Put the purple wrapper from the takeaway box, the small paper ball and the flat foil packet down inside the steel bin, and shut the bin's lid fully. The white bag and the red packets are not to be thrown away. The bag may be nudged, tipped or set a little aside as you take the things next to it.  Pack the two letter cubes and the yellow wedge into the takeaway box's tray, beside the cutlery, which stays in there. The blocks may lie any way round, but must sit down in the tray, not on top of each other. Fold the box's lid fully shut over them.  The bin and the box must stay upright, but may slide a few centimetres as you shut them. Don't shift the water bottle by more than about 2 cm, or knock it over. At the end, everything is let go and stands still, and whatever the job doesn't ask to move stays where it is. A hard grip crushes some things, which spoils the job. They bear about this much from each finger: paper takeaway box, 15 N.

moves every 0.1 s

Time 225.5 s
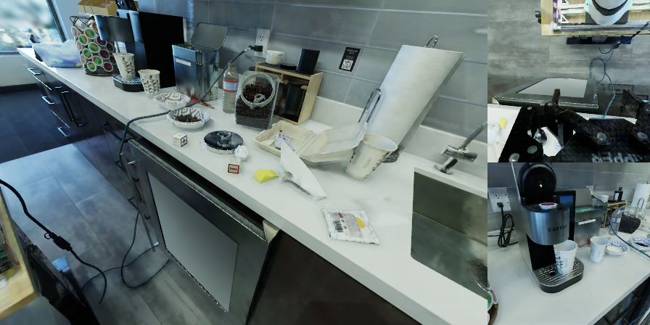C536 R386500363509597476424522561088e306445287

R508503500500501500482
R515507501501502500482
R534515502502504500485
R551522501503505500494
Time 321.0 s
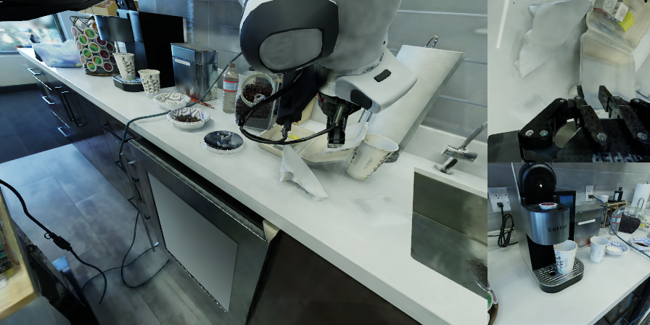C536 R560550353539583540518450585029e416486319

R504503493500504500500
R504503495499504499500
R503503497
R501502499
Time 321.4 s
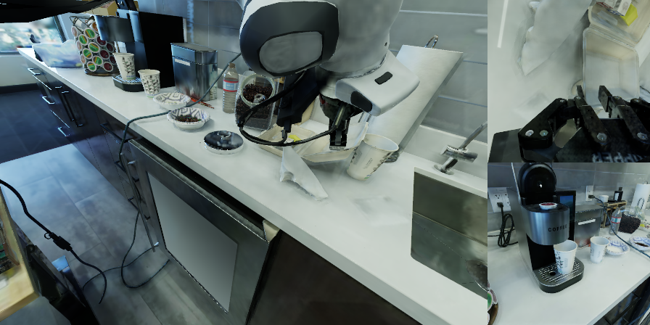C536 R561550351541582539520450584029e416486319

hold
hold
R498501500
R498501499
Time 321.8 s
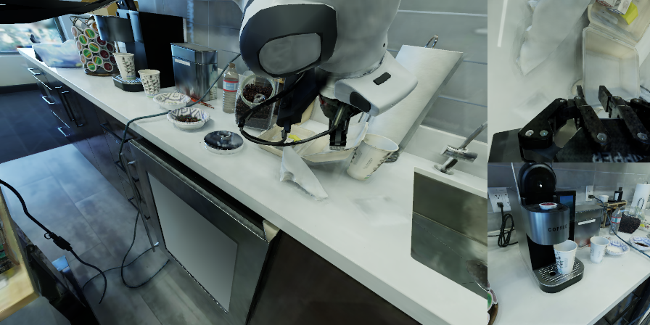C536 R561550352541582539521450584029e416486319

R498501499
R498500499
R498500499
R498499499
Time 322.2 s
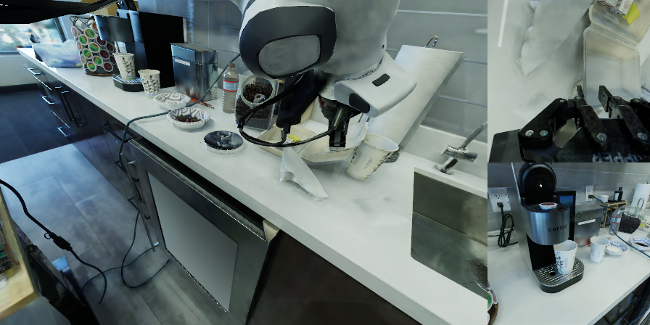C536 R561551351541583538521450584029e416486319

R498499499
R498498499
R498498499
R498498499
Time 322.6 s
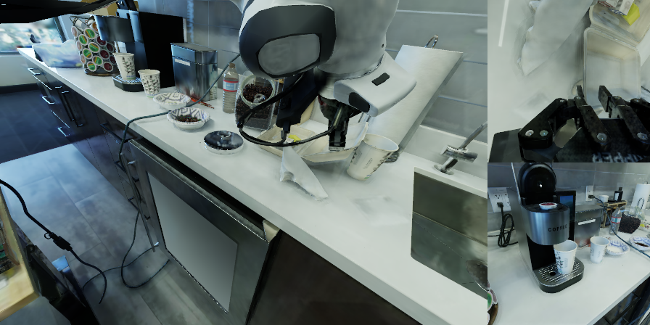C536 R561551351541583538520451585029e416486319

hold
hold
hold
hold
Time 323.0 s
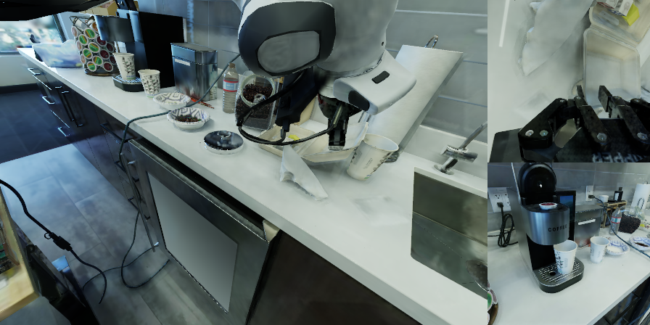C536 R561551351541583538521451585029e416485319

hold
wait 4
R503506504
R506513507
R510522511
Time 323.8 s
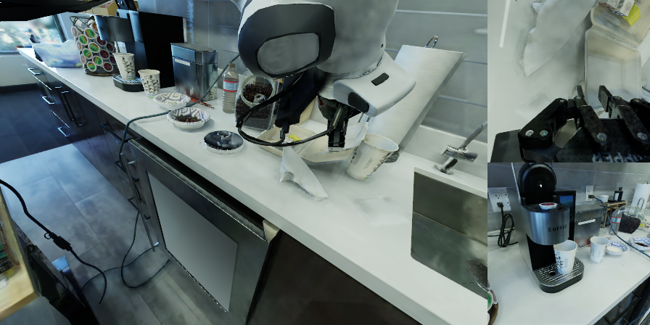C536 R560551351541583538521451585029e416485319

R514530514
R517529514
R519525513
R520521511500499496500
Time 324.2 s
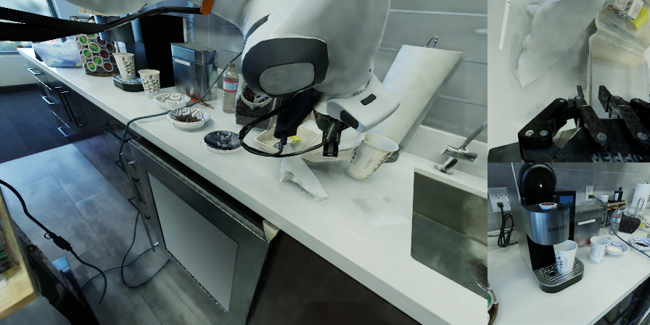C536 R562559355540583538521451585029e418492321

R519518509499499494500
R515512506499499495482
R513507504499499495482
R511503502499498496485
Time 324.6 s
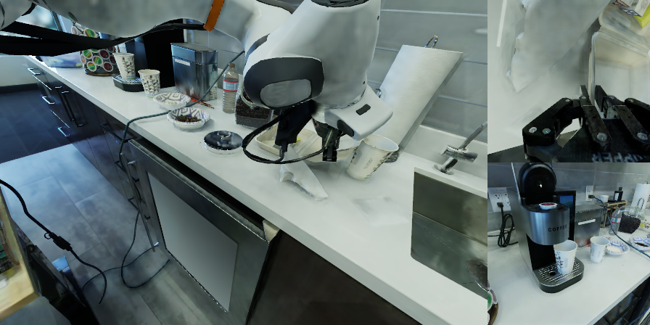C536 R564563357542583538520451585018e419497323

R510502501499498497494
R509502501500498497500
R507504501500498498500
R506502501
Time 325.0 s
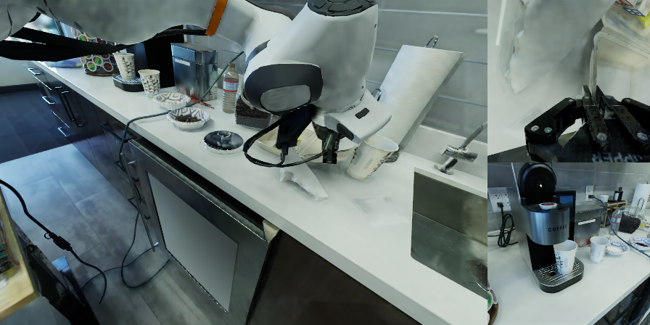C536 R564565357542582538519451585011e419499323

R507495499
R508488497
R507484495
R505485496
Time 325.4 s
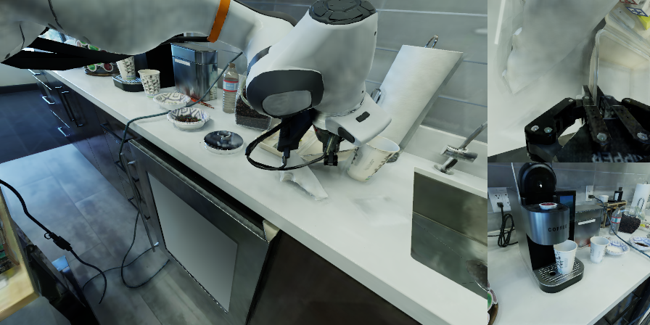C536 R566565357543582538517451585011e420503324

R503490498498497497500
R501496500497493496500
R499499501494489495500
R498501502493487494500
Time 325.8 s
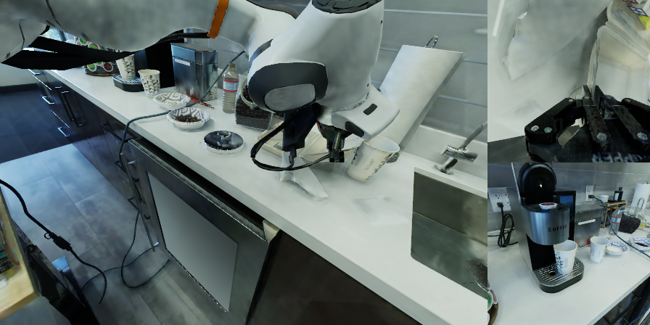C536 R567563357544581538509454588011e420503324

R498499502491487494500
R497498503490489494500
R496495504491492494500
R496493504492495493500
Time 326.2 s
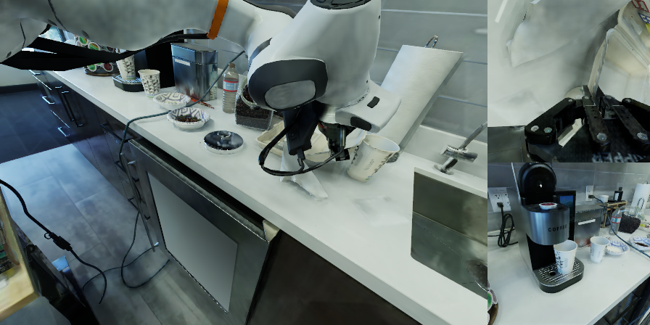C536 R567562357545582536496461592012e419502325

R493492504492497492500
R490492503492499492500
R486491502491499491500
R483491501490500491500
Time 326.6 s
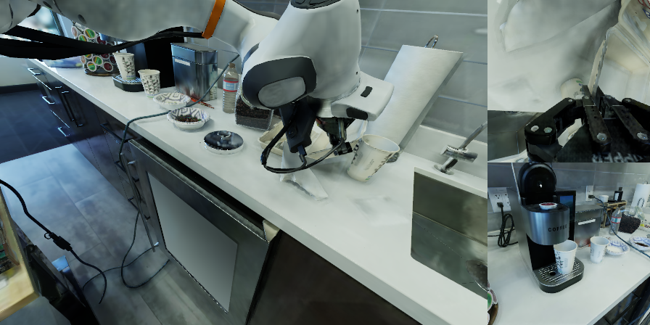C536 R569559359553578532491467594012e418496325

R480490501489500490500
R477490501488500490500
R475490501488500490500
R474490500488500490500
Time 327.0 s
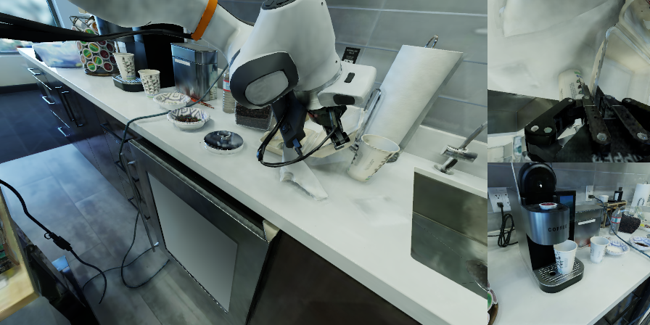C536 R569556360563574525487479597012e416488327

R473491500489501490500
R472492499490501490500
R471493499490501490500
R471494499490501490500
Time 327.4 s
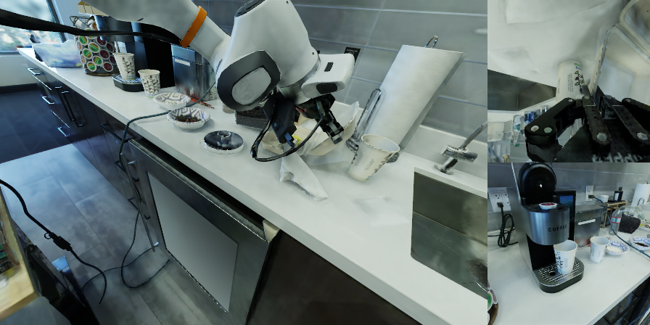C536 R567553362571568518485489598012e414482331

R470494499490501489500
R470495499491501489500
R470496499491501490500
R470497499492501490500
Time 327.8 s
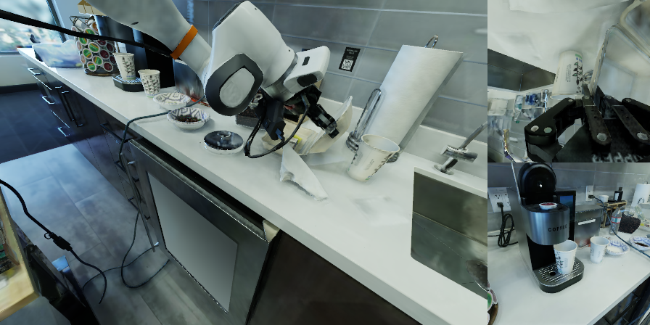C536 R564550364580558511484504599012e411478340

R470498499492501490500
R469500498492501490500
R470501496493502490500
R471503495493502490500
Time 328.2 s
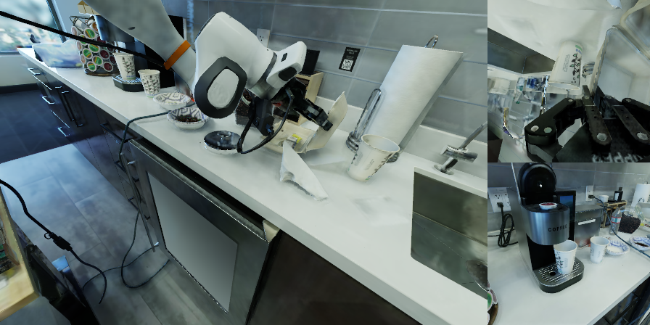C536 R560547367587549506484516598012e407478350

R475505493494502491500
R478506491495502492500
R482507488497502495500
R485507484499502497500
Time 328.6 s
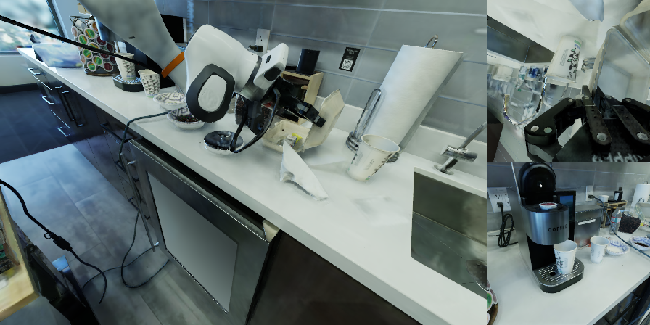C536 R557546370590542504486522596012e404480358

R487507482
R488507481
R488506481500502500518
R488506482501502500518
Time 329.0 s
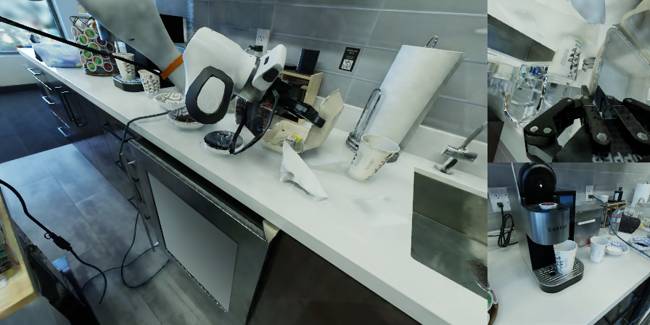C536 R557546369591541503486523596018e404480359

R489507484501502500515
R490507488501502501507
R491506492
R494503496
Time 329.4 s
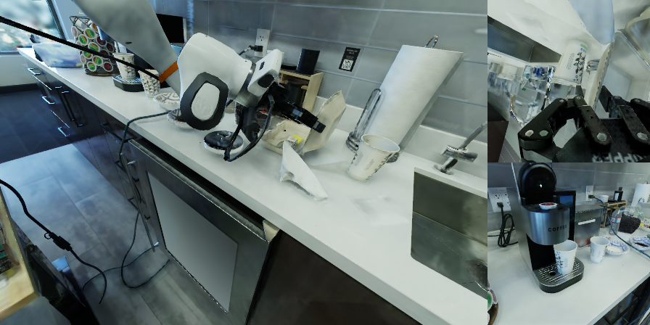C536 R555548365591540502488522597030e404479359

R496501499
R497500501
R498501503
R499501502
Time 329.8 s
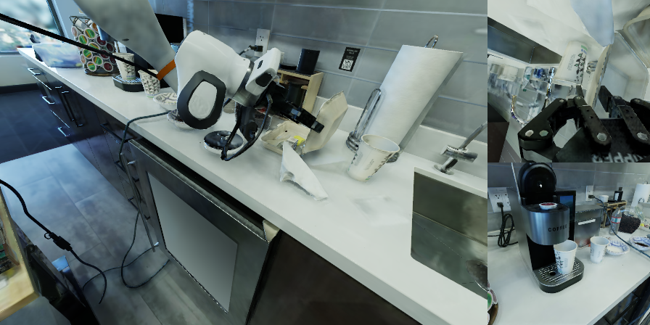C536 R554548365591541502488522597030e403478358

R501501502
R501501501
R502501500
R502501499
R502501500
R502501500
R502501500
R502501500
hold
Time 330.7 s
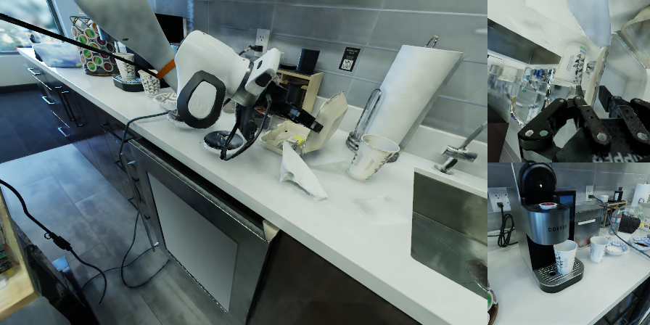C536 R554548365591542502488522597030e403478358

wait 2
R502499500
R502499500
R502499500
R499496500503501501540
R496493500506503503540
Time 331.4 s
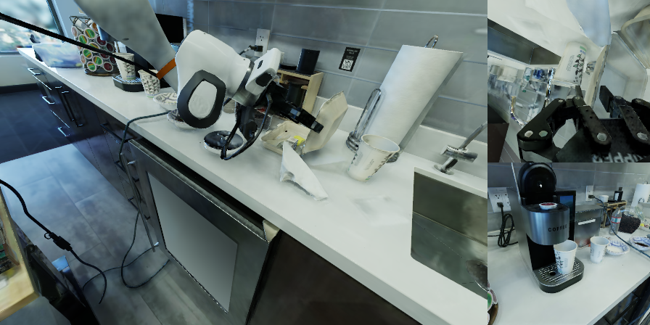C536 R554548365591542502488521597036e403477358

R490487499514507506540
R484480500521510509540
R483474502519502510538
R483471504516492510529
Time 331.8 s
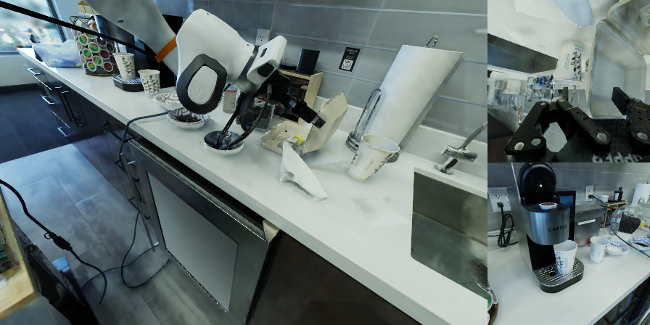C536 R553543368588548505491506599070e402471352

R488470505509480509521
R493468502504473506513
R495475503500471504500e510494386
R497477504499474502500e508506402
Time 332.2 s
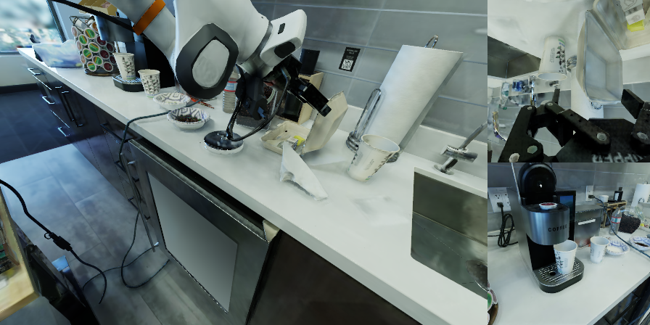C536 R552536369580554525471500596088e404464327

R500481511499473501500e510524408
R505481509500478499500e510529425
R517486520501475499500e520552436
R526493531502473500500
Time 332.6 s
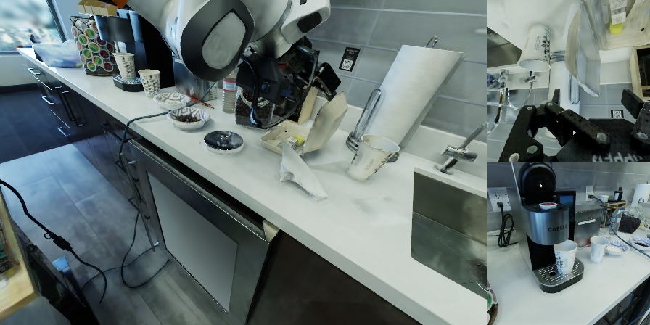C536 R551528373570558542447503585088e406468306

R532504539503475501500
R535512541504480500500
R531519534503487500500
R526522527502491501500
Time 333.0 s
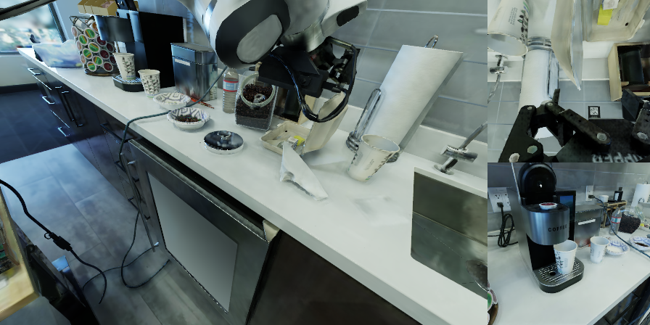C536 R557526382559558557430501571088e412483302

R518520519502496501500
R513516512
R508513507
R505513505
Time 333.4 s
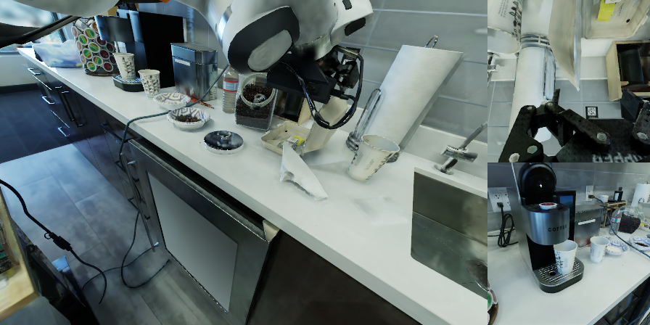C536 R560528385557556560428500569088e415489306

R503512505
R502513505
R502512505
R502509503
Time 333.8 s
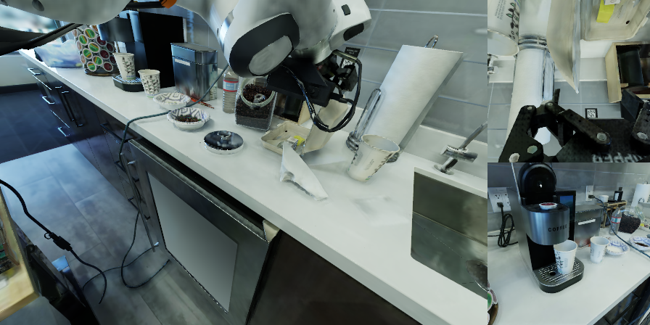C536 R561530386557557560427500569088e416491306

R502505501
R502501499
R501499498
R500499498
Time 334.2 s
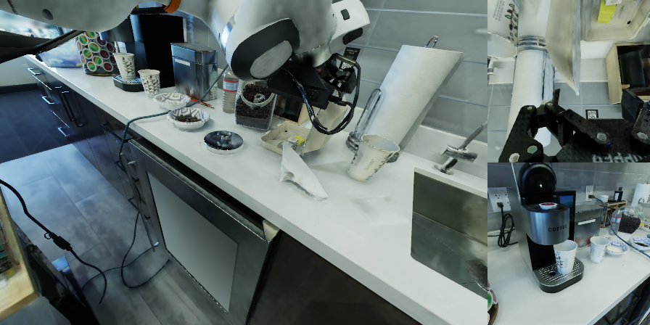C536 R561531387557557560428499569088e416492307

hold
hold
hold
hold
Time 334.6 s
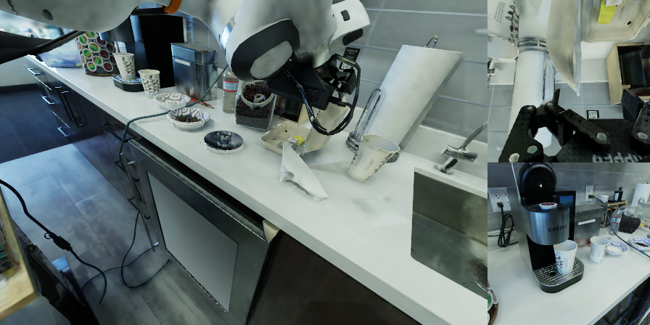C536 R561531386557557559428499570088e416492307

R499498499
R499498499
hold
hold
hold
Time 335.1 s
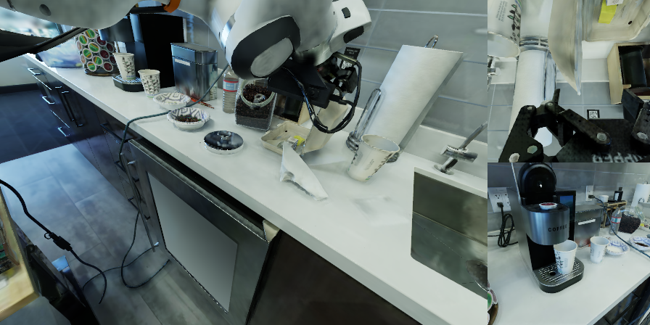C536 R562530386557557559428500570088e416491308

R498501501
R498501501
R499507505
R500512508
R500515511
R501515511500499499500
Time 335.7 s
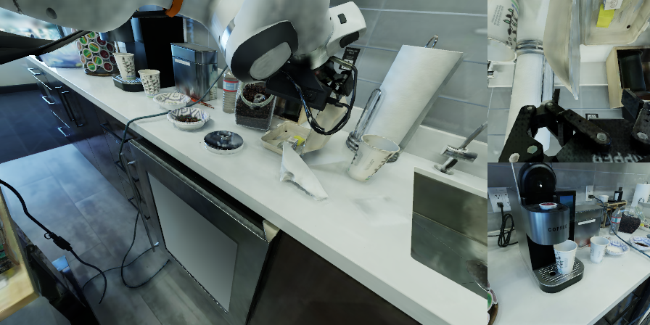C536 R561533388556559558428500569088e416491308

R500513510
R500510508
R495507509
R490506511
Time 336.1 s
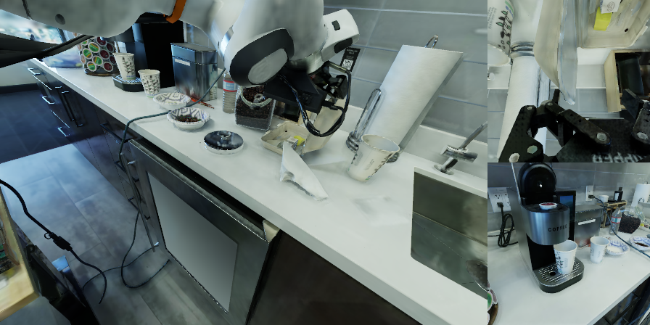C536 R560536390556559558428501569088e417492309

R485505513
R481504514
R475505513501498500500
R471507513500497501500
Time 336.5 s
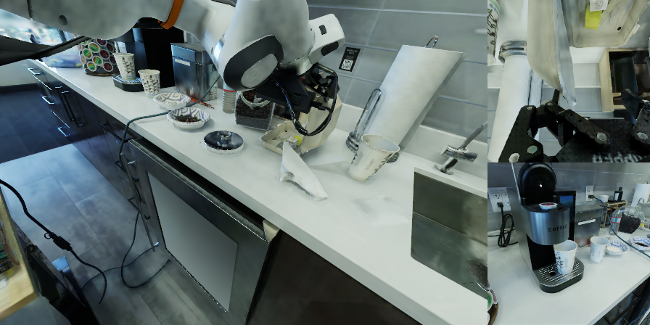C536 R556537395557557559427500569088e416490309

R466509511499493501500
R463512511499490502500
R461514510498486502500
R460513509498482502500
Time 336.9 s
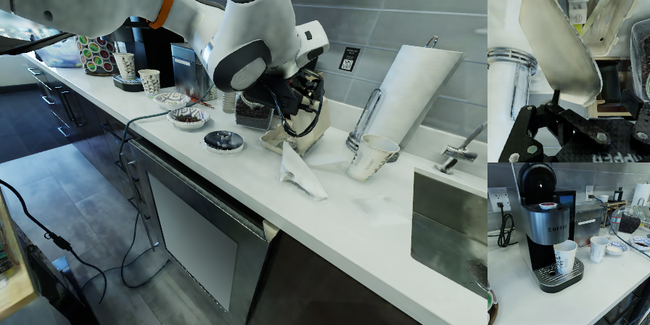C536 R549541398552560561424500565088e415488305

R460513509497480502500
R461512509497478502500
R463515509497478502500
R465515510497478502500
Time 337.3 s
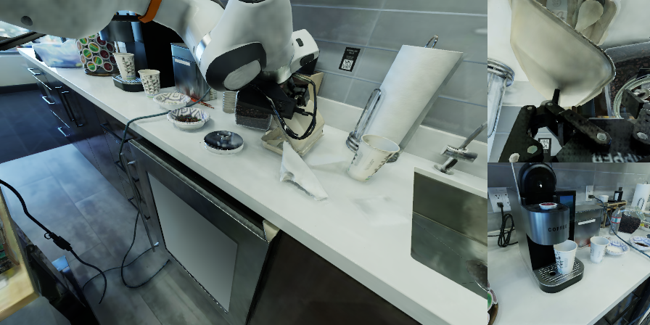C536 R536548399535567565412500548088e414489300

R467518510496479502500
R469519511495481502500
R474520512496485501500
R480520512496488501500
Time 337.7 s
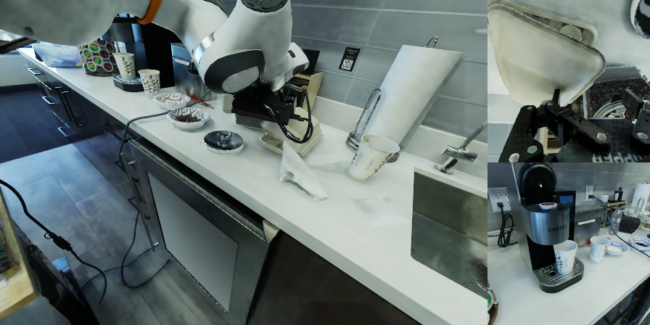C536 R528556401522574564406499534088e414490299

R486518511497491500500
R492516510498493499500
R496512509499495498500
R498508508500496498500e503503506
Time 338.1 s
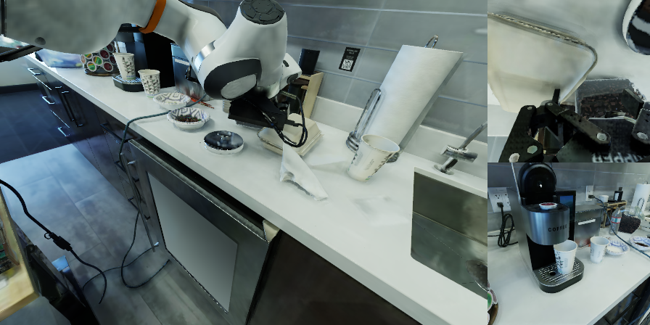C536 R524563402518577561405498530088e414491300

R499506507500496498500e502503505
R500504507501496498500
R501500507502497498500
R502500507502497498500
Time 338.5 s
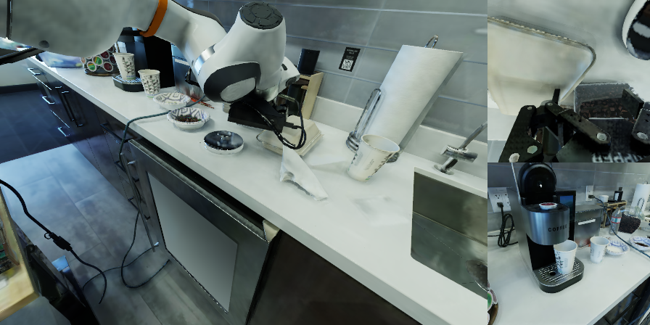C536 R524564402518578561404499529088e415491301

R502500507502497498500
R502499507502497498500
R502499507502497498500
R502499507502497498500
R502499507502498499500
R502499506
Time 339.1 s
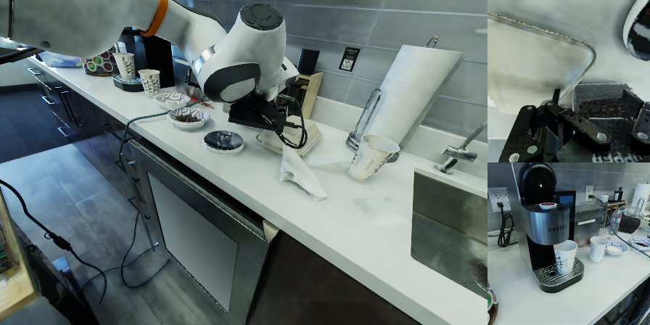C536 R524565403517577561404500527088e415491301

R502499505
R502499503
R503499502
R502499500
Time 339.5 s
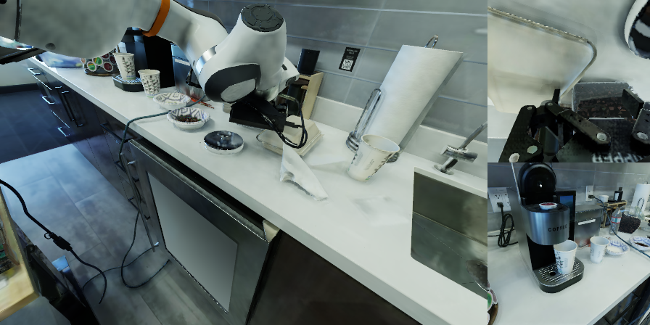C536 R524564404517577562404500527088e415492302

hold
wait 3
R500493500
R500487500
R499473497
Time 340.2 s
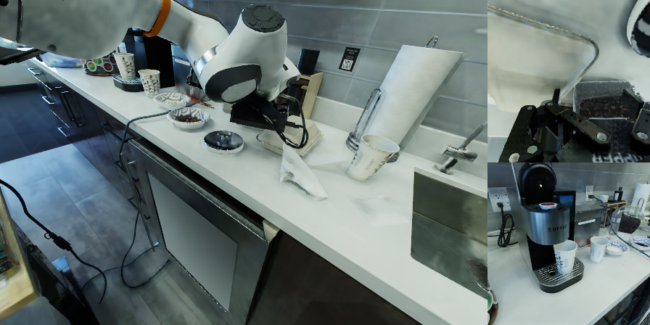C536 R525564404518576562404500527088e415492301

R497459494
R493446486
R489439478
R486443475496499502500
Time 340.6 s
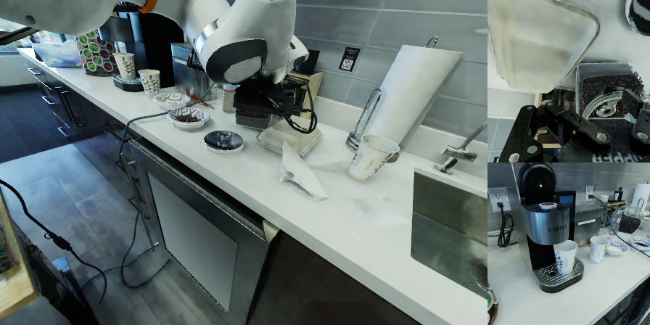C536 R527550402519574565404500528088e413488299

R483450475496499502500
R482464481495499502500
R481476486495499502500e485471492
R482487491496499502500
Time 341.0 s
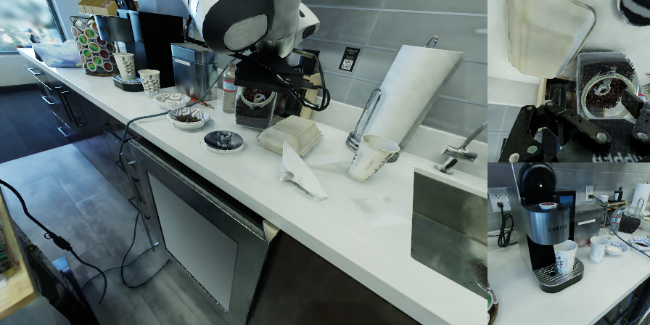C536 R526539398519574565404500528088e411483297

R483494493496499502500
R484498493496499502500
R485499493496499502500
R486498493496499502500
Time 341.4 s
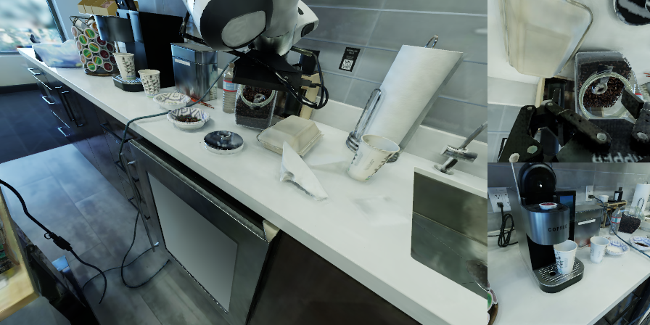C536 R525538398518574565404500528088e410481296

R488498493496499501500
R491497495496500501500
R495498497
R498499499
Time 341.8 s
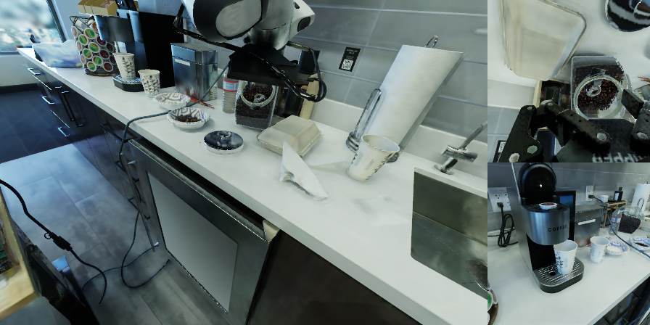C536 R522537396517576562404500527088e408478296

hold
R502502501
R503503500
R503502501
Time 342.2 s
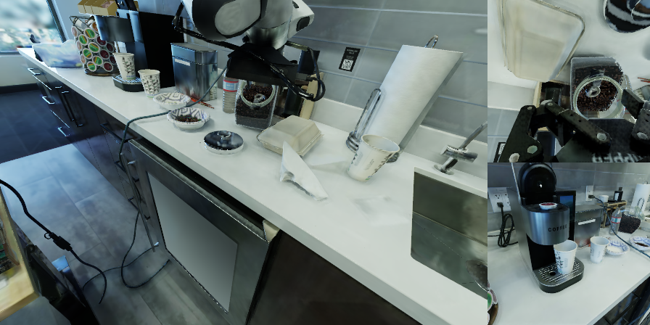C536 R521537395517577561404499527088e408477296

R503500502
R503499502
R503499503
R503499503
R503499502
R503499502
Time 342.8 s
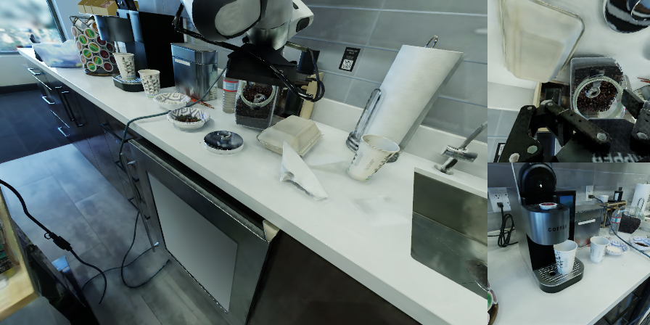C536 R521537396517577561404499527088e408477296

R503499501
R504499501
R503499501
R503500501
R502501500
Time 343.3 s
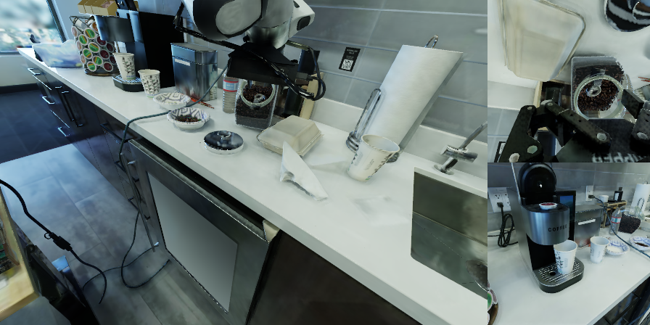C536 R522537396517577561404500527088e408477296

hold
hold
hold
hold
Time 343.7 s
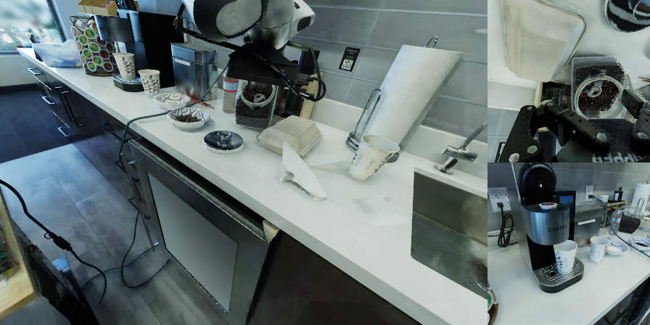C536 R522537396517577561404499528088e408478296

hold
hold
hold
hold
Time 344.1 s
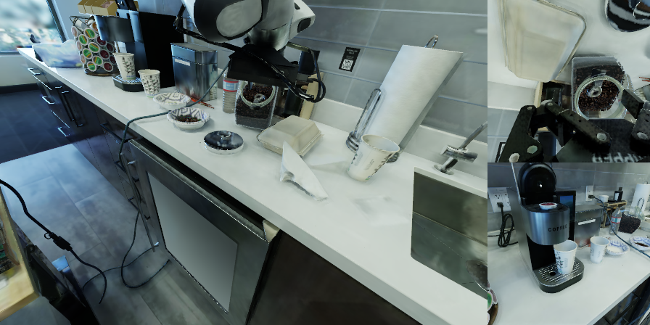C536 R522537396517577562404499528088e408478296

hold
hold
hold
hold
